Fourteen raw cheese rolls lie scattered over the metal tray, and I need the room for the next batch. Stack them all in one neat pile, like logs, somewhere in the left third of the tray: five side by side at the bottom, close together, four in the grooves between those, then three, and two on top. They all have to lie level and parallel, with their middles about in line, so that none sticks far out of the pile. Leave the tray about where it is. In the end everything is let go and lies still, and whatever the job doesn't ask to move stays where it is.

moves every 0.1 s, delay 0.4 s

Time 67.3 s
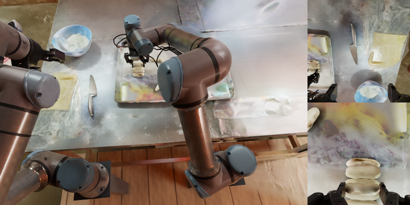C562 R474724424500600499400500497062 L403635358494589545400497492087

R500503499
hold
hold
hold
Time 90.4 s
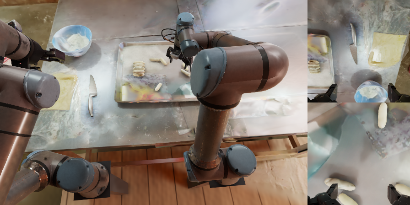C562 R539719419500600500416500554087 L403635358494589545400497492087

R505501499501503500500
R502500500
hold
hold
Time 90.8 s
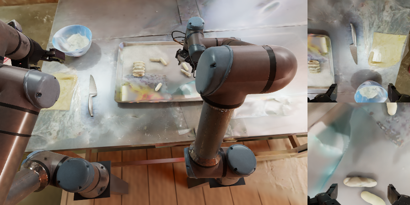C562 R546722417500600500424500565087 L403635358494589545400497492087

hold
hold
R500503500
R500507500
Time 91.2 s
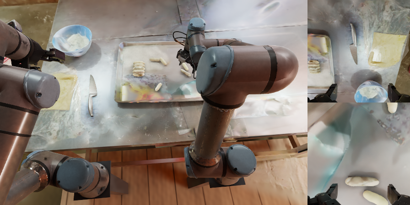C562 R547722417500600500424500566087 L403635358494589545400497492087

R500516500
R500524500
R500529499
R500531499
R500527499499499500500
R500522499
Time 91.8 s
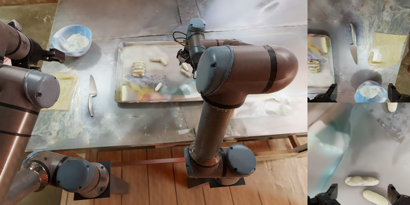C562 R547724417500600501425499566087 L403635358494589545400497492087

R500516499
R500510500
R500507500
R500504500
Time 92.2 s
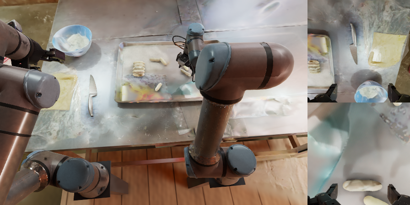C562 R547730417500600501424500566087 L403635358494589545400497492087

R500503499
R500502499
hold
hold
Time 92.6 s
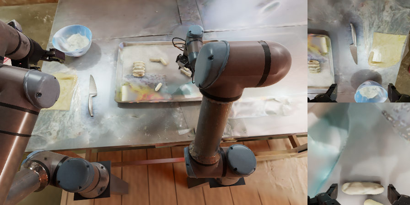C562 R547732417500600500424500565087 L403635358494589545400497492087

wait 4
R500500500500500500460
R500500500500500500460
R500500500500500500460
hold
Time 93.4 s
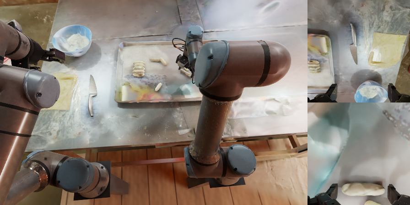C562 R547732417500600500424500565087 L403635358494589545400497492087

R500499500500500500460
R500499500500500500460
R500494500500500500460
R500488500
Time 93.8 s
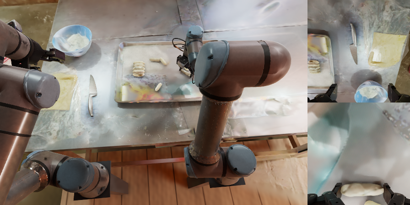C562 R547732417500600500424500565073 L403635358494589545400497492087

R499473501500499500490
R498459502
R480449504501494500490
R462442505501490500490
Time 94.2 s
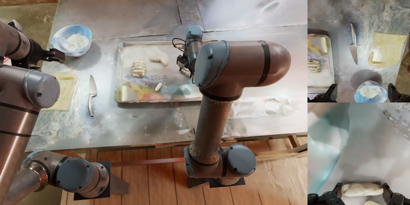C562 R547732417500600500424500565072 L403635358494589545400497492087

R436450508501484500490
R416460510500481500490
R401473511500477500490
R391484511500474500490
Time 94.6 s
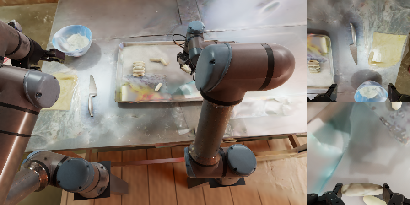C562 R545723417500600500422500563072 L403635358494589545400497492087

R387492511500472500490
R384497511500471500490
R387502510500471500490
R390504510500471500490
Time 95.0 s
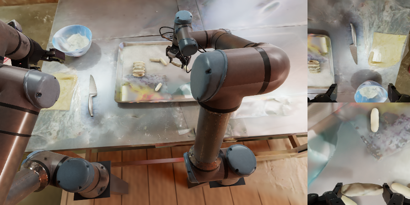C562 R525714420500600500413500550072 L403635358494589545400497492087

R403507509500473500490
R414508508500474500490
R434509506500477500490
R451509504500480500490
